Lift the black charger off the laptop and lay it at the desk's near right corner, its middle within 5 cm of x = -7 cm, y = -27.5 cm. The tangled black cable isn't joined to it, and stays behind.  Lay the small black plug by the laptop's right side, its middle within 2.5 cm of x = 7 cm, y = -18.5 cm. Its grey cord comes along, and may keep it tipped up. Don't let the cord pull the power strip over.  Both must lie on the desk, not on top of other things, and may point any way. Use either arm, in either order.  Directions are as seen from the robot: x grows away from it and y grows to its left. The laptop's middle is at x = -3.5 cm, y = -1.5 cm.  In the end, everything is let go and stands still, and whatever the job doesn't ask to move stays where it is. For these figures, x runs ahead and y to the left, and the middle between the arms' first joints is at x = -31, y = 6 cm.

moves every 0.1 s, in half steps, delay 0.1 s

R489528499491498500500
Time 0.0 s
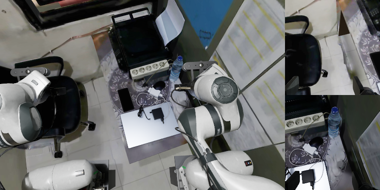C567 R550686340500589545600498505089e582633194 L400684333497588547600500507089e431634184

R479556499483496498500
R477556498482496500500
R469570501478494500500
R462576504476494499500
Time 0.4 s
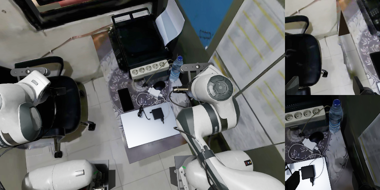C567 R548694338500592539600497507089e583630197 L400684333497588547600500507089e431634184

R458586504471492500500
R463568507478494500500
R463570509476494499500
R460572510474494499500
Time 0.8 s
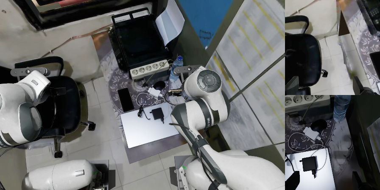C567 R544706337500596527599497510089e582622207 L400684333497588547600500507089e431634184

R455578510471492500500
R461562512478494500500
R460566514476492499500
R458570513474492499500
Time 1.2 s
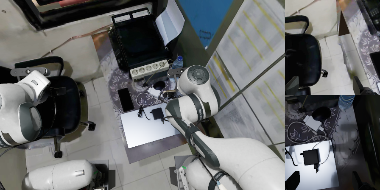C567 R540716337500599516599498512089e579615219 L400684333497588547600500507089e431634184

R455580511472490498500
R460564514479492499500
R458568513476492499495
R456574512474492499495
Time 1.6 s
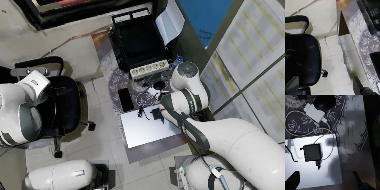C567 R536727336502600504599497515088e575610233 L400684333497588547600500507089e431634184

R452582512471490500500
R460566514476492499500
R457572515476492499500
R456576514474492499500
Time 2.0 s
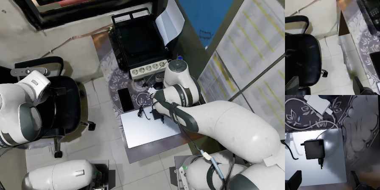C567 R532737336504600493598497518084e571607246 L400684333497588547600500507089e431634184

R452584512472490498500
R458570513478492500500
R461566512478494500500
R464558511480494499500
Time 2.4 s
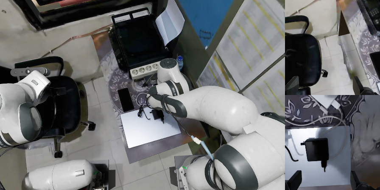C567 R528749336507598481598497522084e565608263 L400684333497588547600500507089e431634184

R466550510482494500500
R469544509482494500500
R474530508487496500500
R479524508487496500500
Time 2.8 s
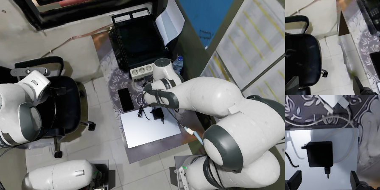C567 R525756336508596475597498524084e561611274 L400684333497588547600500507089e431634184

R482518505488496501500
R483514503489496499500
R484514501489496499500
R487508500491498500500
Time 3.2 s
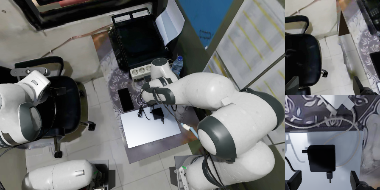C567 R523759337509595471597498525084e559612279 L400684333497588547600500507089e431634184

R487510500491498500500
R488510501491498500500
R488508501491498500500
R488504501493498501500
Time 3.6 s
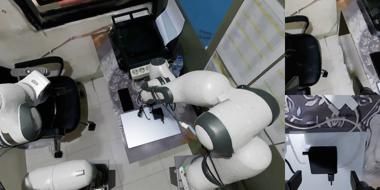C567 R522761337509595469597498525084e558614282 L400684333497588547600500507089e431634184

R490498502493498501500
R491496500495498502500
R493494501
R494494499
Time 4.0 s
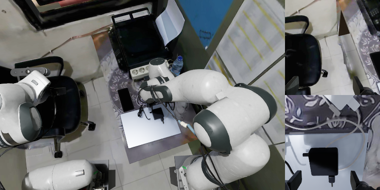C567 R522762337510594469597499525084e557614283 L400684333497588547600500507089e431634184

R494494499
R494494499
R494494499
R494494499
R494494499
R496496500
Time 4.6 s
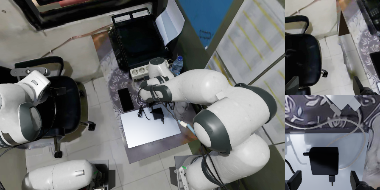C567 R522761337509594468597499526084e557614283 L400684333497588547600500507089e431634184

hold
hold
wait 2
R497516492
R495532482500502500500
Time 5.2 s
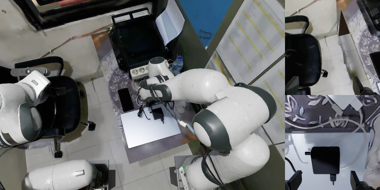C567 R521761336509594467597500526084e557615284 L400684333497588547600500507089e431634184

R496548476
R499558475
R501558479
R502546483504504500500
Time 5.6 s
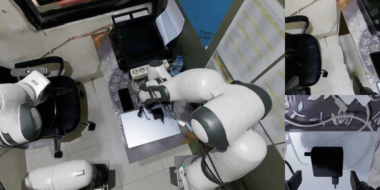C567 R521767333509593465596500527084e556616286 L400684333497588547600500507089e431634184

R502538487505504498500
R500530491505504498500
R501526494507504499500
R501526494507504499500
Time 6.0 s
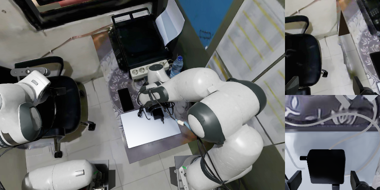C567 R521772331509593464596501526084e555618290 L400684333497588547600500507089e431634184

R501522494507504499500
R502520492507504499500
R502522492507504499500
R502520492507504499500
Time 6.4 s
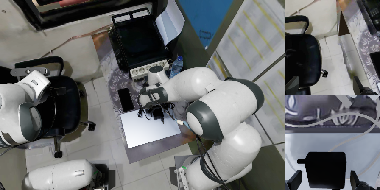C567 R521775331509593464596501526084e554619291 L400684333497588547600500507089e431634184

R501516494505504498500
R500510496505504498500
R501506498507504499500
R500504500507504499500
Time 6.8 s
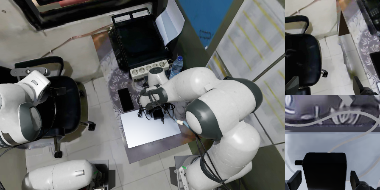C567 R521776330509593464597501526084e554619292 L400684333497588547600500507089e431634184

R500504500507504499500
R500504500507504499500
R500504500507504499500
R500504500507504499500
R500504500507504499500
R501504498507504499500
R502502496505504498500
R502500496
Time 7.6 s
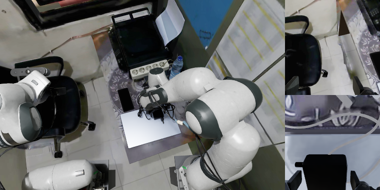C567 R521777330508593465597501526084e554619292 L400684333497588547600500507089e431634184

hold
hold
hold
R503498499503502499460
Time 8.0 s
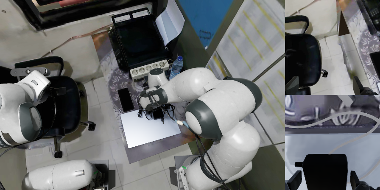C567 R521777330508594466597500525084e554619292 L400684333497588547600500507089e431634184

R503498499503500499460
R503496499503500499460
R503496499503500499460
R504496500501500498460
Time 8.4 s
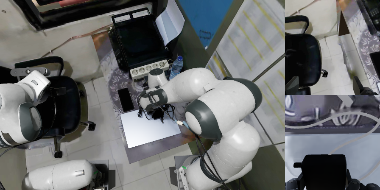C567 R521777330508594466597500525065e554619292 L400684333497588547600500507089e431634184

R504496500501500498460
R504496500501500498460
R504496500
R504496500
R504496500
R504496500
R512472497
R520448494
R526430492
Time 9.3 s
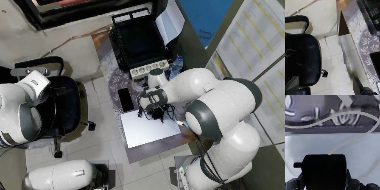C567 R521776330508594466597500524065e554618290 L400684333497588547600500507089e431634184

R528420491
R524436492
R518458491
R513476491
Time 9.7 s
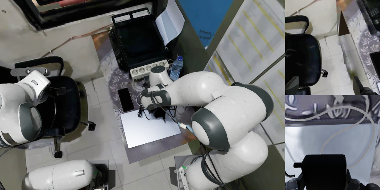C567 R523768330509594468597499524065e557615284 L400684333497588547600500507089e431634184

R511488492
R509492495
R508492497
R507492499
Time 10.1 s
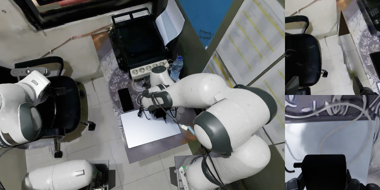C567 R524767329509594468597499524065e557614282 L400684333497588547600500507089e431634184

R507492499
R507492499
R507492499
R507492499
R505492498
R502492501
R499494502
R497496501
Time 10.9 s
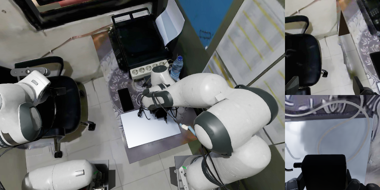C567 R525767329510594467597498523065e558614282 L400684333497588547600500507089e431634184

R497496501
R497498501
R497498501
R497498501
R497498501
R497498501
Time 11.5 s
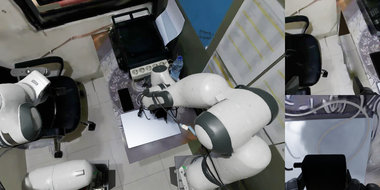C567 R525766329510594467597499524065e558614282 L400684333497588547600500507089e431634184

R497498501
R496498503
R496498503
R497498501
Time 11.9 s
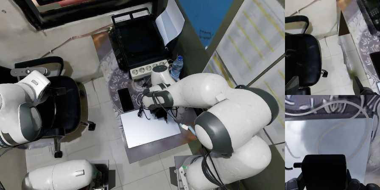C567 R525766329509594467597499525065e558613282 L400684333497588547600500507089e431634184

R496500500
hold
R526502492
R553502486
R553502486
R569502480
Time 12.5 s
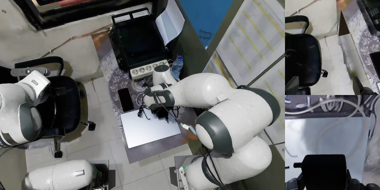C567 R529766328509593465597500524065e559613281 L400684333497588547600500507089e431634184

R579502478
R592504475
R578504480
R582506482507498499490
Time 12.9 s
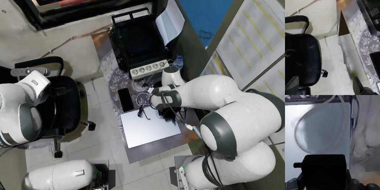C567 R540766324508593463597501523065e562612278 L400684333497588547600500507089e431634184

R584506483507496499490
R594508481508496497490
R578506486508496497490
R580506485507498499490
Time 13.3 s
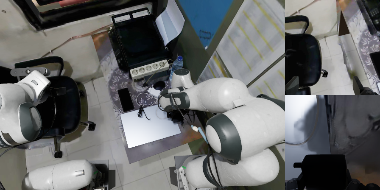C567 R552767321508593463597501523065e566610275 L400684333497588547600500507089e431634184

R583506484509498500490
R594508481509496500490
R578506484507496499490
R576518485507496499490
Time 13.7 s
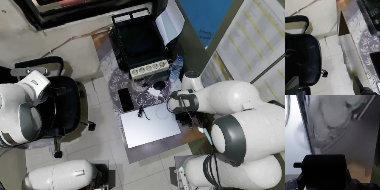C567 R562767319508593464597501523065e568609273 L400684333497588547600500507089e431634184

R568526488508496497490
R566532487508496497490
R551530491505498498490
R533536496
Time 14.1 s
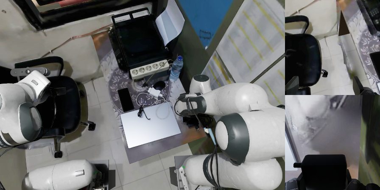C567 R572769316508593465597500523065e571609272 L400684333497588547600500507089e431634184

R516544503
R509548504505496498490
R507548503504496497490
R507546503
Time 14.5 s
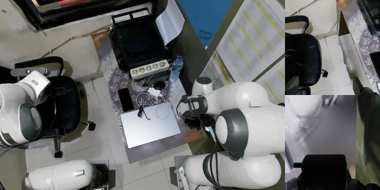C567 R574773316508594465597501523065e571610275 L400684333497588547600500507089e431634184

R508536506
R507534508
R508532511
R508534511
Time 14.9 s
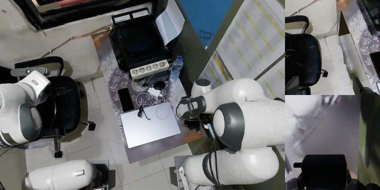C567 R574776315508593465597501524065e571611279 L400684333497588547600500507089e431634184

R508532511
R508528511
R508522511
R507518512
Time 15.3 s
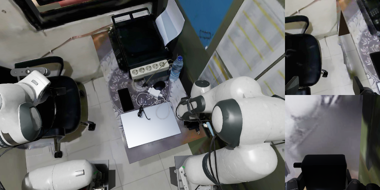C567 R574778315508593465597501524065e571612281 L400684333497588547600500507089e431634184

R507516512
R507516512
R508516511
R508516511
R508516511
R508516511
R508516511
R507514508
